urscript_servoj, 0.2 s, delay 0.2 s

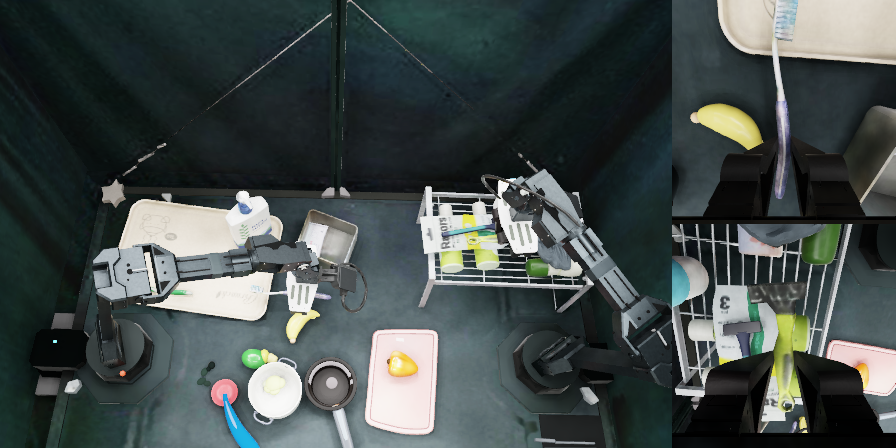R joints -57 -22 12 -1 100 120, 195 -327 258, 0 -1 -100, -100 -10 0, 16. L joints 20 17 6 0 68 22, 137 73 55, -1 1 -100, 100 -5 -1, 10. Camera -297 3 1304, 44 0 -90, 3 -100 1
servoj([-0.9875, -0.3770, 0.2079, -0.0133, 1.7494, 2.0963]) # right
rq_move(180) # right
servoj([0.3409, 0.2968, 0.1059, -0.0043, 1.1849, 0.3829]) # left
rq_move(210) # left

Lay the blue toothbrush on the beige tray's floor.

servoj([-0.6017, -0.1250, -0.0517, -0.0270, 1.7508, 2.4804]) # right
rq_move(210) # right
servoj([0.4360, -0.0806, 0.5576, -0.0026, 1.0968, 0.4550]) # left
rq_move(240) # left
